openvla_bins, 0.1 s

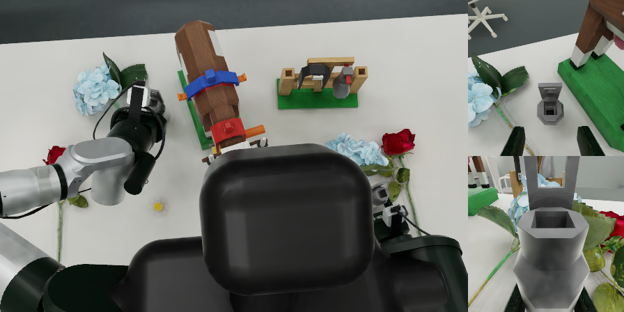R 341 106 1164, -29 -84 46, 95 -30 6, 44. L -200 -95 1092, 13 -52 84, 98 18 -4, 51. Camera 1192, 0 -22 -98

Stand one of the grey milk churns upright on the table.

128 129 128 128 128 128 0 128 128 128 128 128 128 151
